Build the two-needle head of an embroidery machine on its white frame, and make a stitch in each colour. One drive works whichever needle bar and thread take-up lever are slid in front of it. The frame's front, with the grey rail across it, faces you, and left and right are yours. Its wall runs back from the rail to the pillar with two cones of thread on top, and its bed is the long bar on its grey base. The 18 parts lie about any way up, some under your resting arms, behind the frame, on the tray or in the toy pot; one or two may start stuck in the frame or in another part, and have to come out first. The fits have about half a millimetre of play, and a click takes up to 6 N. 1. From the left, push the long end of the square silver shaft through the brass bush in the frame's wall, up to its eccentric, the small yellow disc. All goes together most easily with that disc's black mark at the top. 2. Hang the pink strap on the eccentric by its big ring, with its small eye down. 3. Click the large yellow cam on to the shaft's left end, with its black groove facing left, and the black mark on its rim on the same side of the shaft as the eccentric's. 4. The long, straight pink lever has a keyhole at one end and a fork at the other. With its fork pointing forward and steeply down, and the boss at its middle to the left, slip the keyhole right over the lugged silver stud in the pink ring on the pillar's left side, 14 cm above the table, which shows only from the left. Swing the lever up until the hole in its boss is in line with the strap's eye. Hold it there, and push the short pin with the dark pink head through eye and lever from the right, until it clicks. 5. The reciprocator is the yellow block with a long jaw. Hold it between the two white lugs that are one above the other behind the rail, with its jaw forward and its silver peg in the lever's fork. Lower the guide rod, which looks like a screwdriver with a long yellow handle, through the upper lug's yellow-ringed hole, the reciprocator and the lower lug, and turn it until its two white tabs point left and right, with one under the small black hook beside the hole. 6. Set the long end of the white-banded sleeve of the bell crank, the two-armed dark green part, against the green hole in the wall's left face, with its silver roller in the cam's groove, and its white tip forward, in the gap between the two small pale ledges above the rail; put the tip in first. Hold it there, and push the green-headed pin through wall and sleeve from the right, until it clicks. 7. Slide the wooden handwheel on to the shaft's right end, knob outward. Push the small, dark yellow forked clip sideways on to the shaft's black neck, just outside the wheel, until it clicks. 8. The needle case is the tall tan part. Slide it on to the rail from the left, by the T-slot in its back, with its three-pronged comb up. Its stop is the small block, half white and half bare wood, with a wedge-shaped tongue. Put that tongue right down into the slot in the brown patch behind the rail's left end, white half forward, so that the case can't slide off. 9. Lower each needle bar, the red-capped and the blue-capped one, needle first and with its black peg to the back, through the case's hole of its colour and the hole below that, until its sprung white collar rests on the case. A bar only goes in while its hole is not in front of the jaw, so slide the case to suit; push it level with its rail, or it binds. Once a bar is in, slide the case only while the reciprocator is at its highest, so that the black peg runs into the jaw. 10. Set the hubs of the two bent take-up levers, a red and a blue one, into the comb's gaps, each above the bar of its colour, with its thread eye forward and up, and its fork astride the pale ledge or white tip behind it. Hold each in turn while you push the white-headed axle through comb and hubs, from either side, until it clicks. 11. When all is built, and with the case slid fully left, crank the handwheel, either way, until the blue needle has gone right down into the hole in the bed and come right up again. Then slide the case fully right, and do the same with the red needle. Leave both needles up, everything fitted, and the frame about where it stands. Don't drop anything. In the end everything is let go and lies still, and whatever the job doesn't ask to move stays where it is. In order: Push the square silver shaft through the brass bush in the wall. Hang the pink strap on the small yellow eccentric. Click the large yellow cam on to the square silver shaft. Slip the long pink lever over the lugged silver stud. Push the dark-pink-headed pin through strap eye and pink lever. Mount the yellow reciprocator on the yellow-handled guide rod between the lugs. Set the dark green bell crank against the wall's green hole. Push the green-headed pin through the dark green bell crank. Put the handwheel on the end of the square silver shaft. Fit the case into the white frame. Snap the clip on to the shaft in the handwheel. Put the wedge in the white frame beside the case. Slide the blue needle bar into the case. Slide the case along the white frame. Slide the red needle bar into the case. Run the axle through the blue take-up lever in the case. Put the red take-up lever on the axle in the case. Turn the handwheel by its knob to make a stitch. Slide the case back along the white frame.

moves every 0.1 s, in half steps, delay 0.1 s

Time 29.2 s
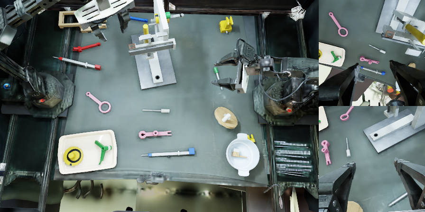C574 R544691332414549515523511597064 L466654346502600491590502544051

L490528460497546511500
L490530460497548511505
L491530462497546511505
L490532464497546511506
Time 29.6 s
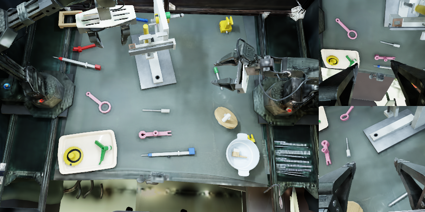C574 R544691332414549515523511597064 L464658340495599490599506515056

L490532464497546511500
L490534464497546511500
L490536464497546511500
L491538466495546512505
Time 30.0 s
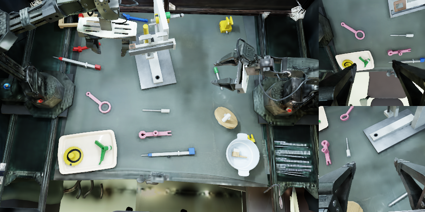C574 R544691332414549515523511597064 L462662334489599490599510488059

L491540466495546512505
L492542468495546512500
L491544466495546512500
L491544466495546512500
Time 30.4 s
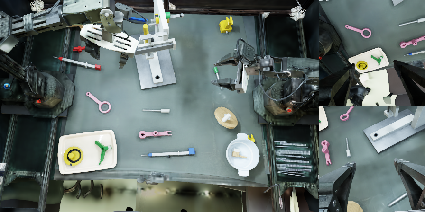C574 R544691332414549515523511597064 L461666330483598490593512465063

L492544468495546512500
L490546469493546513500
L490548469493546513500
L489550470493544513500
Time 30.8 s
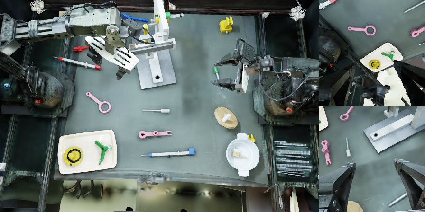C574 R544691332414549515523511597064 L459672325476597491578514439063

L489552470493544513500
L487554471493546513500
L487554471493546513500
L488556473493546513500
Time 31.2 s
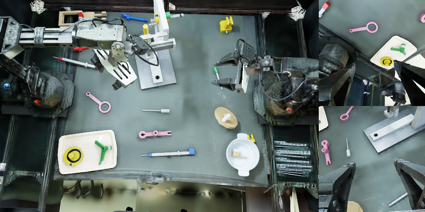C574 R544691332414549515523511597064 L458678321471595493561513422063

L486558473493544513500
L484562474491544514500
L482564475491544514500
L482568478492544515500
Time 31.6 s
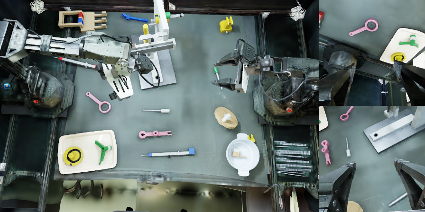C574 R544691332414549515523511597064 L456687317464593497536510407063

L482572478492544515500
L481580481492546515500
L480586483491546514500
L478590489491540514500
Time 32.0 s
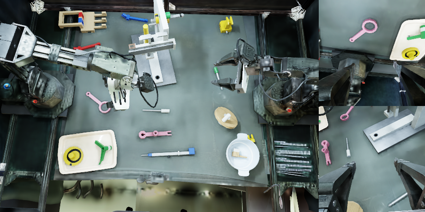C574 R544691332414549515523511597064 L454699314458591501510506401063

L478590493493536513500
L478584496496530514500
L479574500497522511500
L483562502498516510500
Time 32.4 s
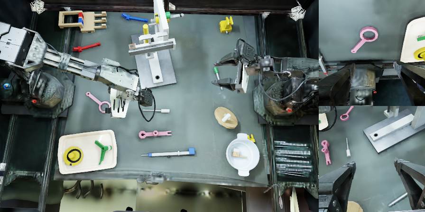C574 R544691332414549515523511597064 L452712313455589505493502400063

L484552504499512507500
L485542506499510507500
L486536503499508507500
L488530502501508506500
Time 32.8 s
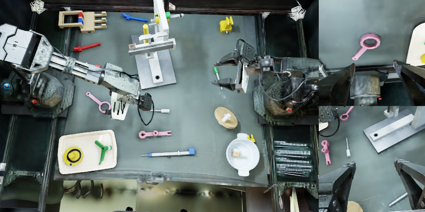C574 R544691332414549515523511597064 L451719314454588505489500401063

L488528502501508506500
L488526504501506506500
L488526504501506506500
L488526502499506507500
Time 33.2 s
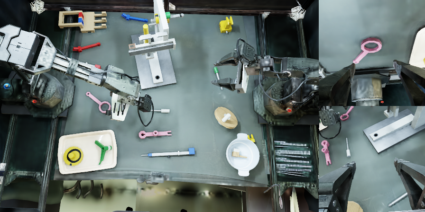C574 R544691332414549515523511597064 L451722314453588506487500401063

L488522502501506506500
L488516502501506506500
L489510501500504504500
L488508499500504504500
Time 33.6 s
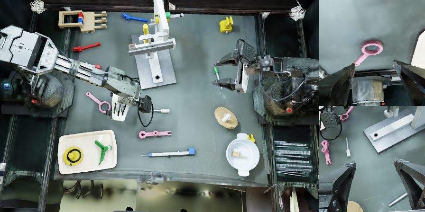C574 R544691332414549515523511597064 L450723314453588507486500401063

L491508500500504504500
L488508499501504506500
L491508500
L493504499
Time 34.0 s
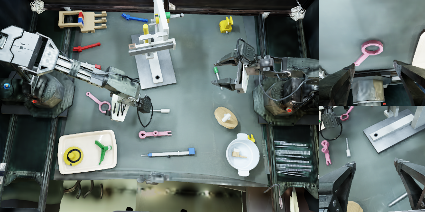C574 R544691332414549515523511597064 L449724315451587507485500401063

L497502499
hold
hold
hold
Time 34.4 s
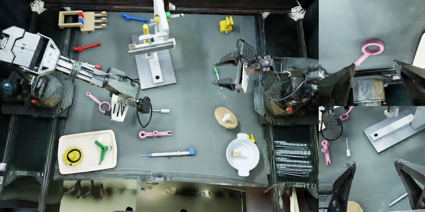C574 R544691332414549515523511597064 L449725315451587508485500401063

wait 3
L492518502
L484534504
L483532502
L483528502499500498500
L483526502
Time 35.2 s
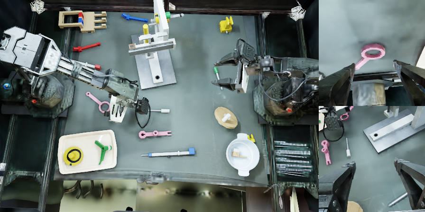C574 R544691332414549515523511597064 L447729315451587508485500401063

L486524503
L487522500
L487520500
L487518500
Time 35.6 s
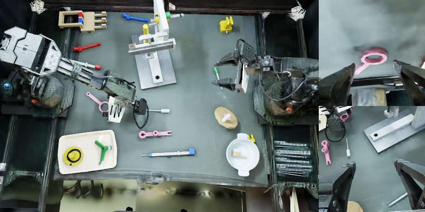C574 R544691332414549515523511597064 L445733315452587507485500401063

L489516501
L487516500
L488516499
L491512500498500501460
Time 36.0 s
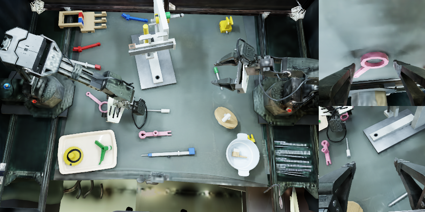C574 R544691332414549515523511597064 L444736316452588507485500401063

L494506501498500501460
L496504500498498501460
L496502500501498502460
L496502500501498502460
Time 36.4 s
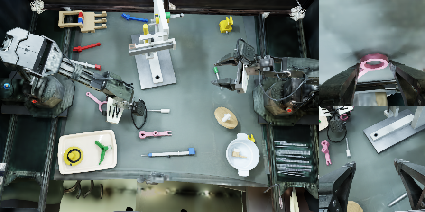C574 R544691332414549515523511597064 L443736315452588507484499401048

L496502500501498502460
L496502500
L496504500
L496502502
hold
L502480499496498497490
L506460499494496494490
L526442493485494481490
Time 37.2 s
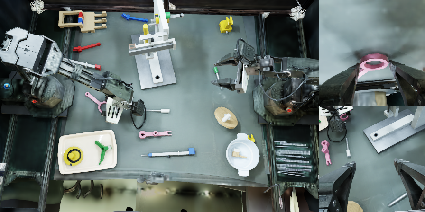C574 R544691332414549515523511597064 L442734315452587506485499401048

L543434491477492469490
L553430493474490464490
L556428495473488462490
L558422499474488459490
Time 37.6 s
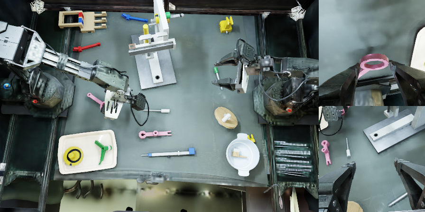C574 R544691332414549515523511597064 L448724313467594492489487401048

L563416503475488457490
L565410507478488455490
L569404511479488452490
L566398517481488451490
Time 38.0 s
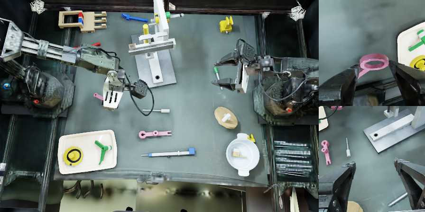C574 R544691332414549515523511597064 L456711314490597477492476403048

L566392522481488451490
L561388525484488452490
L555382527485488451490
L549378528489490449490
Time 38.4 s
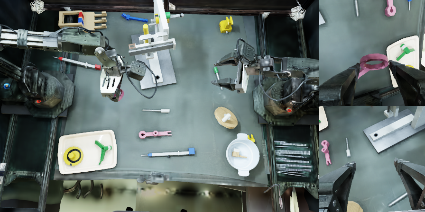C574 R544691332414549515523511597064 L464695317516593467491468406048

L543374529491490448490
L535370531493490449490
L529366534495490448490
L523366535497490447490
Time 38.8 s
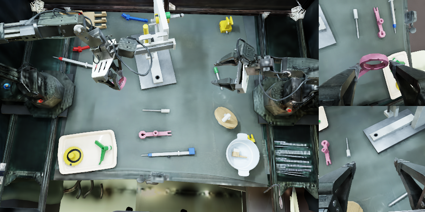C574 R544691332414549515523511597064 L469676322542584464488466407048

L516366535500490448490
L518376547501486450490
L523384560502482452490
L530414577502476461490
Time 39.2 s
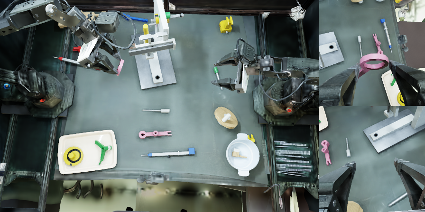C574 R544691332414549515523511597064 L470659327562571467486469406048

L531440583502474470490
L533456584503474476490
L531466588502474478490
L528474591502474483490
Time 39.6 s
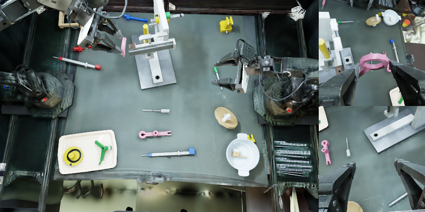C574 R544691332414549515523511597064 L474652342577560479497470405048

L526480592501474484490
L518480563502482487490
L515488562502484490490
L515500571500482491490
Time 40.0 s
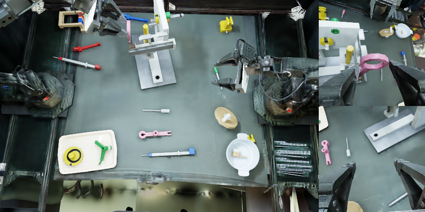C574 R544691332414549515523511597064 L477651353582555488507470405048

L517508588500478491490
L512504566501482493490
L513520554498488496490
L516536552495490496490
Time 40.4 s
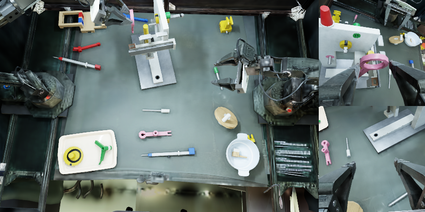C574 R544691332414549515523511597064 L479655364584554495515468407048

L518548560494488497490
L524552553490490494490
L525552539489494492490
L524546528490496489490
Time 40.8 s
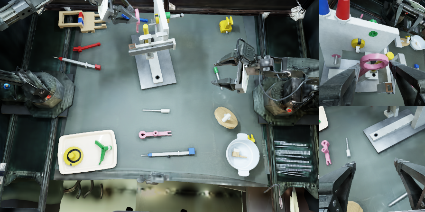C574 R544691332414549515523511597064 L482664371585553496519463409048

L518528522493496490490
L516520521494496492490
L514516518495496491490
L514514518495498491490
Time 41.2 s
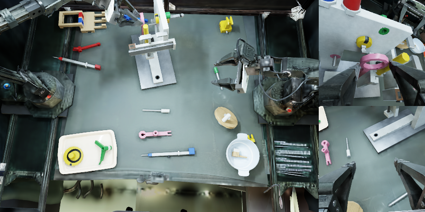C574 R544691332414549515523511597064 L485672374587549493518456412048

L512510514498498492490
L509506513498498492490
L509504513499498494490
L509504513499498494490
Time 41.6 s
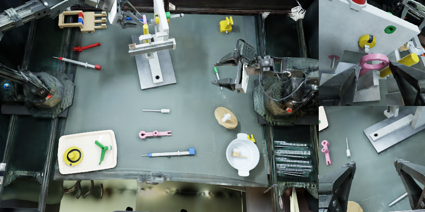C574 R544691332414549515523511597064 L487676374588546492517453413048

L507504514499496494490
L505500513499496494490
L504494512
L504490512
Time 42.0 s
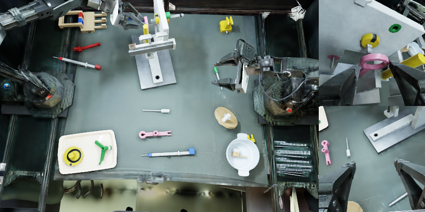C574 R544691332414549515523511597064 L488678374589545492517451415048

L502490512
L502488512
L501488511
L501488511
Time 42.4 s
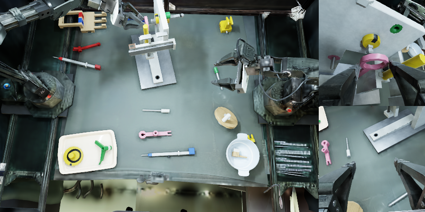C574 R544691332414549515523511597064 L488678375589544492517451415048

L503490505
L504490503
L502492504
L501494502
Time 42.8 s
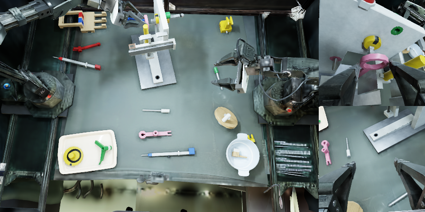C574 R544691332414549515523511597064 L488677376590544493517451414048

L500498500
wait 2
L509498500
L515498503
L514502501
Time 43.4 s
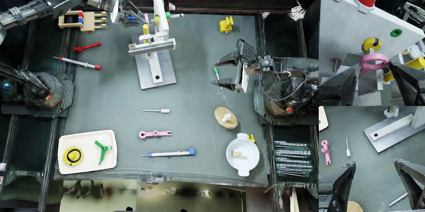C574 R544691332414549515523511597064 L489676377590543494517452414048

L515504499
L518504495
L518502495
L520502494
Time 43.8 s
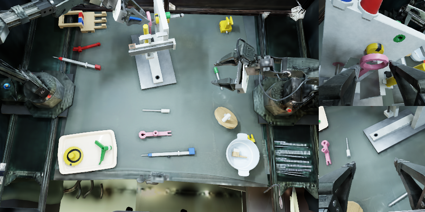C574 R544691332414549515523511597064 L490676378590543494517452414048

L520504494
L520502494
L513504491
L509502491
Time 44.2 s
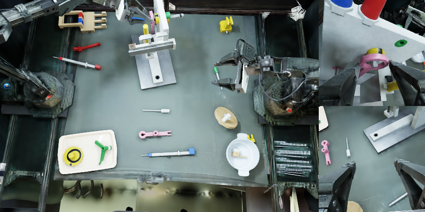C574 R544691332414549515523511597064 L493676379590543494517452414048

L506502490
L506502490
L506504490
L504504491
L503504494
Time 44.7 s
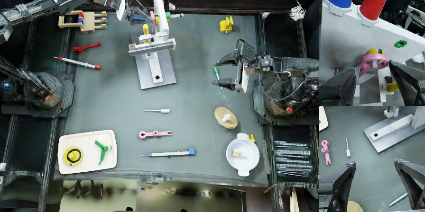C574 R544691332414549515523511597064 L493676378590543494517452414048

L503500496
hold
hold
hold
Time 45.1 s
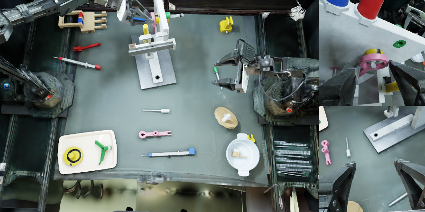C574 R544691332414549515523511597064 L494676378590543493517451414048

hold
L502500499
L504502500
L504502500
L504500500
L505498502
L508500502
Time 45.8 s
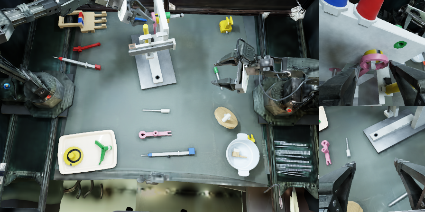C574 R544691332414549515523511597064 L495677378590544493517452414048

L509500500
L509500500
L510502502
L512502501
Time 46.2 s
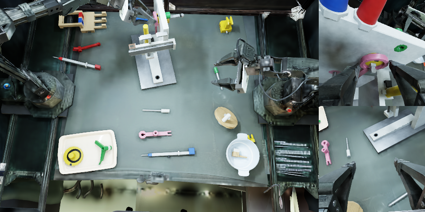C574 R544691332414549515523511597064 L496676378590543493517452414048

L507502501
hold
hold
hold
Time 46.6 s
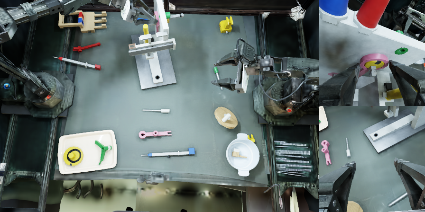C574 R544691332414549515523511597064 L497676378590543493517451414048

L502502499500500500514
L502502499500500500510
L502502499500500500508
hold
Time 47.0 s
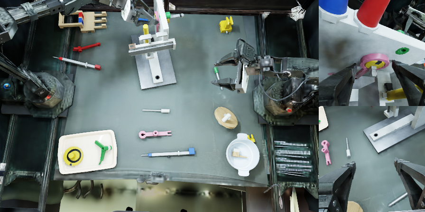C574 R544691332414549515523511597064 L497677378590543493517451414058

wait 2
L488492502
L476486506
L479488502
L474490507
L474494507
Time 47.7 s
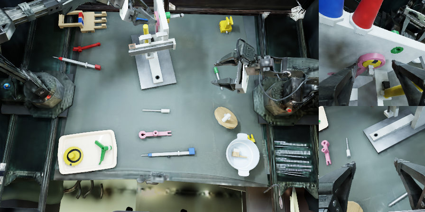C574 R544691332414549515523511597064 L495674378590543492516452414058

L472494508
L474496507
L474496507
L473496505
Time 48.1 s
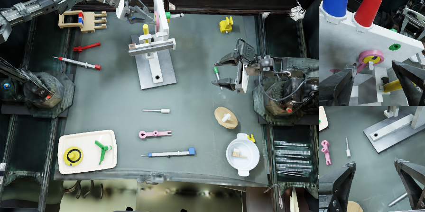C574 R544691332414549515523511597064 L492673378590543492515452413058

L476498506
L480500506
L487504505
L490504503
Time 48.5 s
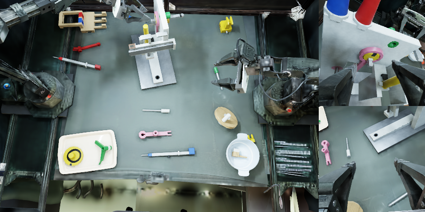C574 R544691332414549515523511597064 L491672378590543493515452413058

L491504505
L491504505
L491504505
L493504504
L496502500
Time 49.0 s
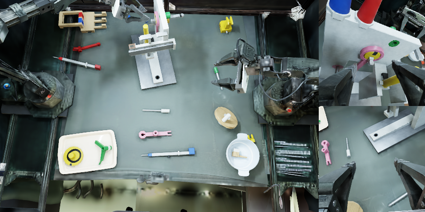C574 R544691332414549515523511597064 L490672379590543493516452414058

hold
hold
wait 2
L468474490499504503500
L436452482500508504500
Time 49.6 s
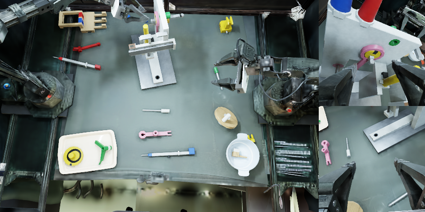C574 R544691332414549515523511597064 L488672378589544492516451414058

L434452460499514507500
L447470442498516513500
L459486427496520518500
L468498418497522520494
